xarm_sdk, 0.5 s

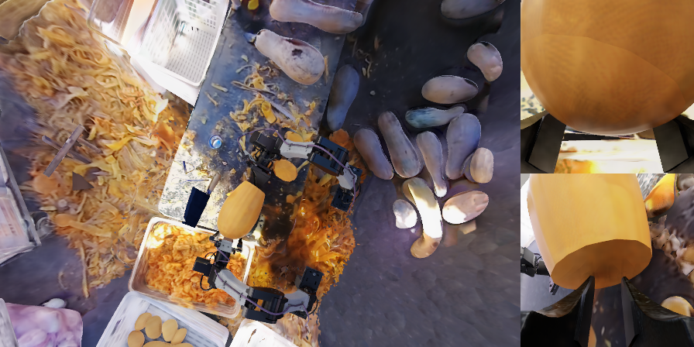R 384 -98 60, 17 96 -22, 48 -27 -83, 29. L 406 135 35, 12 -95 -29, -99 -13 3, 87. Camera 328 -4 1307, 5 -12 -99, -92 -39 0
right.set_servo_cartesian([383.5, -98.2, 60.5, -104.6, -30.8, -2.5])
right.set_gripper_position(284)
left.set_servo_cartesian([406.4, 135.2, 35.2, 174.3, -73.2, -77.1])
left.set_gripper_position(850)

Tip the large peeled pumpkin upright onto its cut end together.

right.set_servo_cartesian([375.8, -66.8, 67.4, -102.8, -33.0, 0.6])
right.set_gripper_position(294)
left.set_servo_cartesian([411.0, 140.2, 73.2, 188.2, -77.9, -90.8])
